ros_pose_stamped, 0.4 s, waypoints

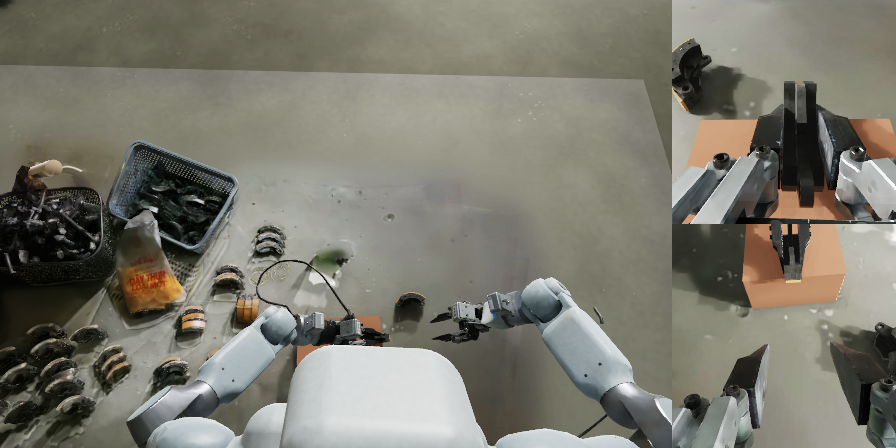R 357 -200 148, -4 70 -72, 100 6 0, 42. L 349 -65 81, 7 -87 -48, -100 -8 0, 19. Camera -1 30 1442, 45 2 -89, 3 -100 -1
right_pose: {position: {x: 0.3569, y: -0.1997, z: 0.1479}, orientation: {x: -0.633, y: -0.676, z: -0.258, w: 0.275}}
right_gripper: {position: 0.0418}
left_pose: {position: {x: 0.3486, y: -0.0653, z: 0.0812}, orientation: {x: 0.631, y: -0.584, z: 0.374, w: 0.347}}
left_gripper: {position: 0.0189}

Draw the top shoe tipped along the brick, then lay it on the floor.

right_pose: {position: {x: 0.3564, y: -0.1993, z: 0.1478}, orientation: {x: -0.633, y: -0.676, z: -0.258, w: 0.275}}
right_gripper: {position: 0.0420}
left_pose: {position: {x: 0.3487, y: -0.0655, z: 0.0887}, orientation: {x: 0.636, y: -0.591, z: 0.364, w: 0.337}}
left_gripper: {position: 0.0000}
